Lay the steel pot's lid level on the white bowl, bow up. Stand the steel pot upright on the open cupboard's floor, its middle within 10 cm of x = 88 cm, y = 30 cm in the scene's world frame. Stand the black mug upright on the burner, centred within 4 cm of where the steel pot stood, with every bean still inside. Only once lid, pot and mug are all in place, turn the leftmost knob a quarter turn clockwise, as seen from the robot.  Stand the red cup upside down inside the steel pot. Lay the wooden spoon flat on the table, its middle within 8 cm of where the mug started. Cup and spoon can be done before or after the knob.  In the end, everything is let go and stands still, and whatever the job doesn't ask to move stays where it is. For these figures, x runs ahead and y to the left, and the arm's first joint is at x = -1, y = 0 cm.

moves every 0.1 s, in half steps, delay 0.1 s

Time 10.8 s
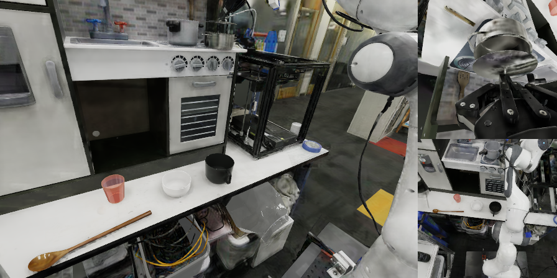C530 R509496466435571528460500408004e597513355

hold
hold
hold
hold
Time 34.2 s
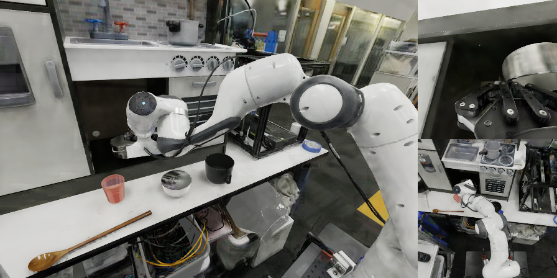C530 R436616433475572565407501464006e561538356

R462534526506498495495
R472526516506500495495
R477518512506500495495
R481508512506500495495
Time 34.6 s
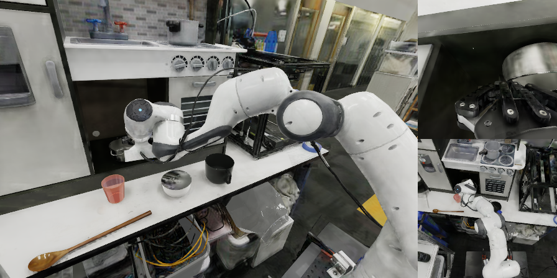C530 R433622436475572565407501463006e558546358

R484500513507500496495
R486498512506500495495
R488498511506500495495
R487498509506500495495
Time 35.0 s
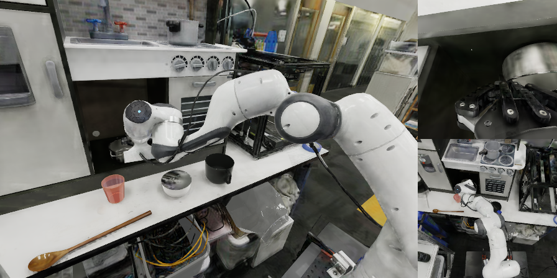C530 R432623436475572565407501463006e557547358

R487498509506500495495
R487498509504500496495
R491498509
R495500507
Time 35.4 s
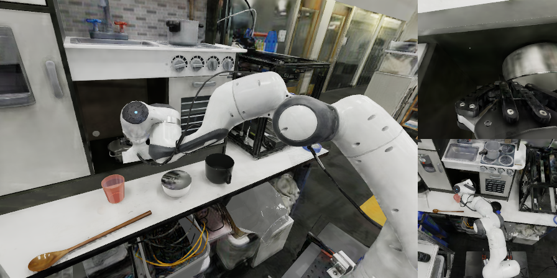C530 R431623437476571566407503463006e556548357

R499500507
R502500504
hold
hold
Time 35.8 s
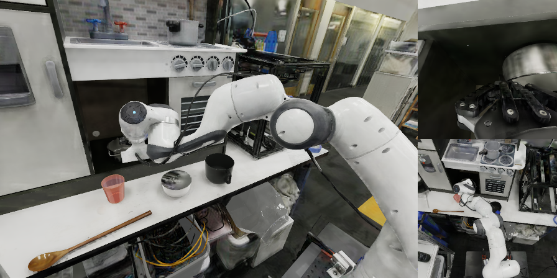C530 R430623438477571566407504463006e555550357

hold
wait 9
R502500499500500500531
R500500500500500500531
R500498500500500500528
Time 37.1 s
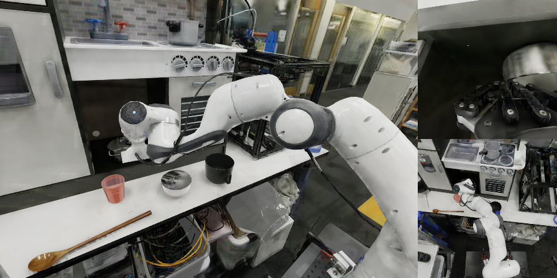C530 R430623438477571566407504464013e555550357

R499498498500498500518
R500486496500498500509
R503474492
R514448484
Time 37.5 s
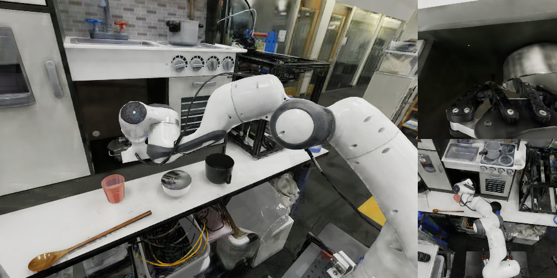C530 R430623438477571567407504464036e555549357

R526426476
R556428460500502500500
R584438449500504500500
R620464435498508501500
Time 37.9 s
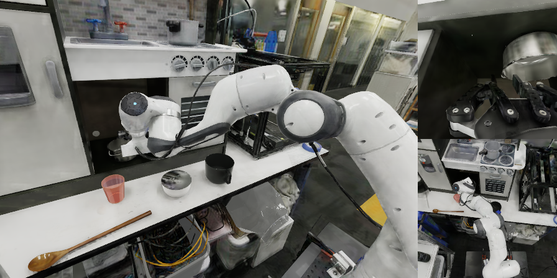C530 R432614436476570567407504463036e558543355

R645484427498512501500
R661496423499512503500
R666498425499512503500
R670502434500512504500
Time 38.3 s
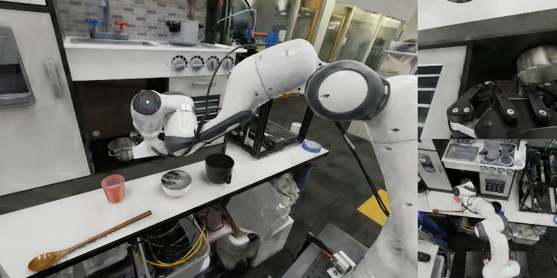C530 R449612428482572567405504469036e568527350

R669502444501512506500
R668506460501512506500
R667510471499512507500
R662514483500512509500
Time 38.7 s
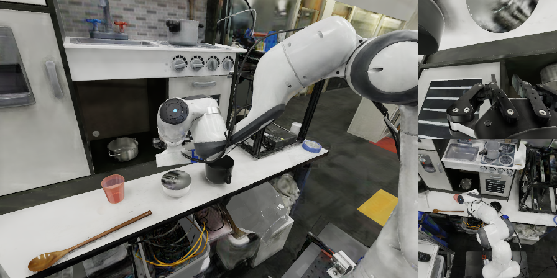C530 R473614422488572568403505477036e580514343

R659516491500514509500
R640514494500512509500
R622512492500510509500
R585504491500506509500
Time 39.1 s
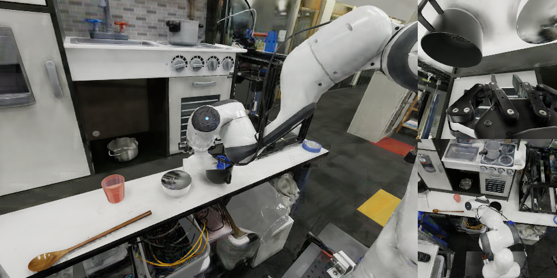C530 R497618423493572569401504486036e589507337

R556500487502502508500
R525494487502500508500
R505492488502498508500
R493492490501496506500
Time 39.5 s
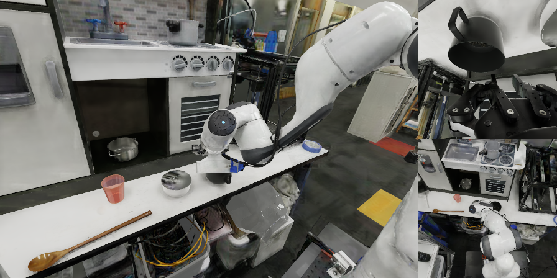C530 R507619423496572569401504490036e594505334

R489492492501494506500
R487494493501494506500
R491494496501496506500
R494496496
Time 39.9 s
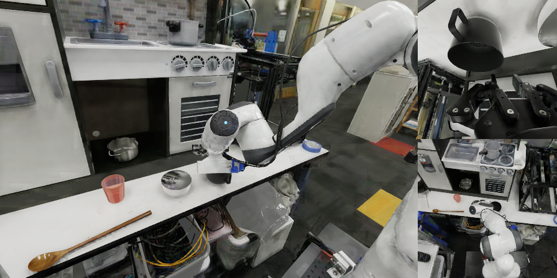C530 R507619423494572569401502489036e595505334

R496498497
hold
hold
hold
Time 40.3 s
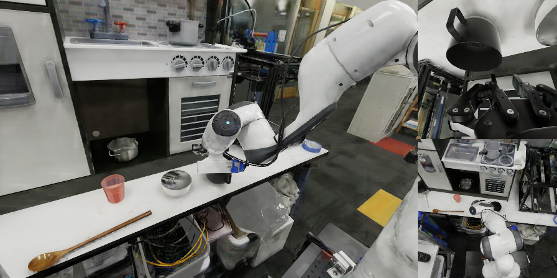C530 R506618422492572569401500488036e595504333

hold
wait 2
R500508504
R499516507
R498538514
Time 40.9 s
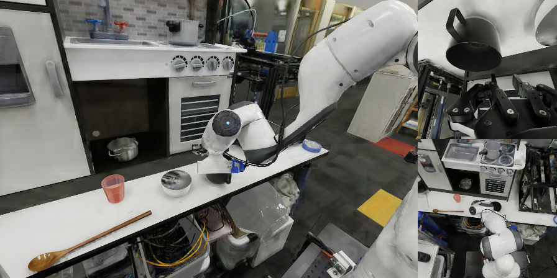C530 R506618422492572569401500488036e595505334

R496560522
R494574528
R489578532
R481570534
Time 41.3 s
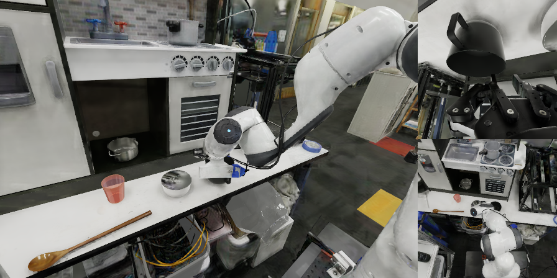C530 R508624423492571570401501488036e593506336

R478560536
R476546532
R478536527
R480524522498500501464
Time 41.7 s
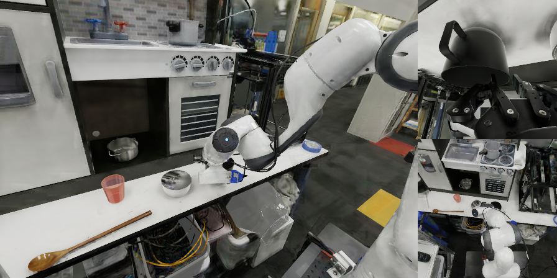C530 R508632426493572569401501489036e590509341

R482516518500500500464
R483510515500500500468
R485510514500500500478
R485510514500500500488
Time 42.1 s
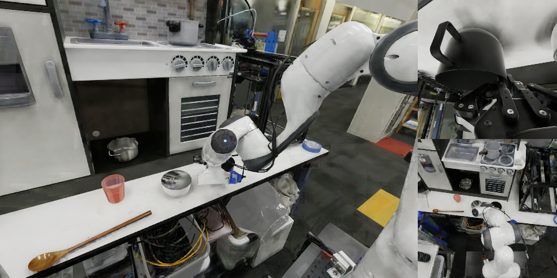C530 R507633427493572569401501489009e588510343

R487510513500500500495
R487510513500500500495
R489510510500498500495
R493502504
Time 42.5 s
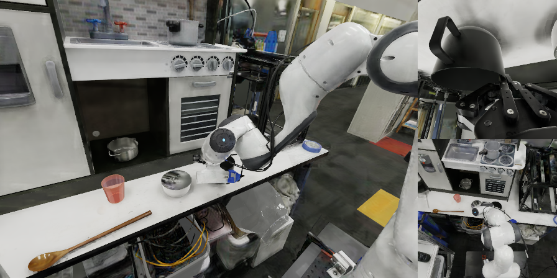C530 R506633428492571570401500489005e588510344

R497494499
R500468496
R500444496
R502424495
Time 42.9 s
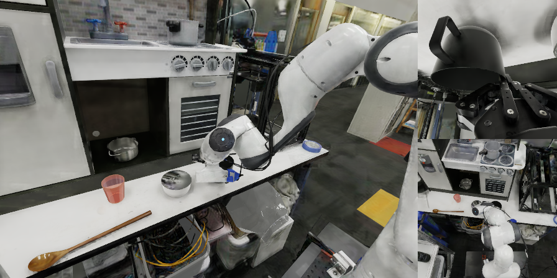C530 R505633429492572569401500489005e588511344

R504408496
R508416494
R511430490
R514452488
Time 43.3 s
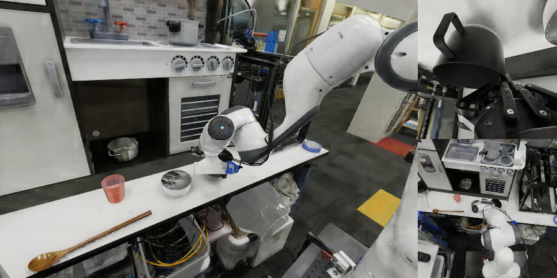C530 R504624430491572569401499489005e590509341

R517470485
R519480484
R519482484
R519482484
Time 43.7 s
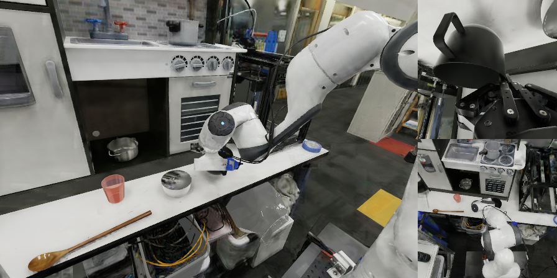C530 R503622430491571570401499489005e591508340

R519482484
R517482485
R512484489
R507490492
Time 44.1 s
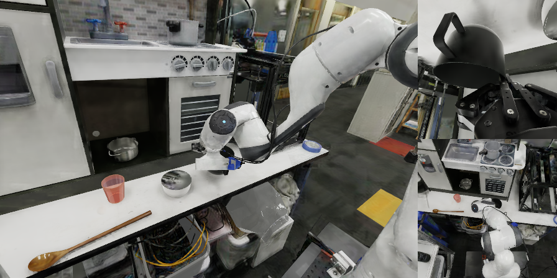C530 R505620429492572569401500488005e592507338

R505496497
hold
R500504504
R498504505
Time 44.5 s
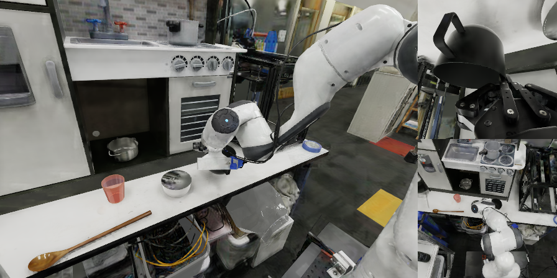C530 R506619428492572569401500488005e594506337

R496504504
R495504503
R495504503
R495504503
R496504504
R496502504
R496502504
